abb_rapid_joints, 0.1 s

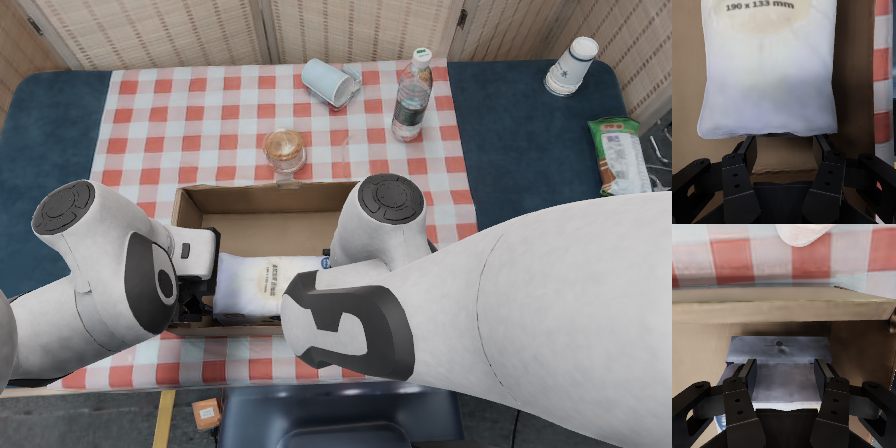R joints 18 3 15 -157 22 162 61, 335 -25 75, -3 14 -99, -100 6 4, 50. L joints -10 -4 3 -165 -26 158 65, 342 205 82, -2 -17 -99, -100 3 1, 50. Camera 144 -9 792, 40 -1 -92, -4 -100 -1
T_ROB_R: MoveAbsJ [18.5,3.5,15.3,-156.9,22.2,162.2,60.8], vmax, fine, tool0;
T_ROB_R: g_MoveTo 49.7;
T_ROB_L: MoveAbsJ [-9.5,-4.4,3.0,-164.8,-26.4,158.3,64.9], vmax, fine, tool0;
T_ROB_L: g_MoveTo 50.3;

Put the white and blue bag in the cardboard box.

T_ROB_R: MoveAbsJ [19.5,5.4,17.1,-155.1,25.5,165.2,59.4], vmax, fine, tool0;
T_ROB_R: g_MoveTo 50.0;
T_ROB_L: MoveAbsJ [-11.6,-2.8,1.6,-163.9,-29.3,160.2,64.8], vmax, fine, tool0;
T_ROB_L: g_MoveTo 49.9;
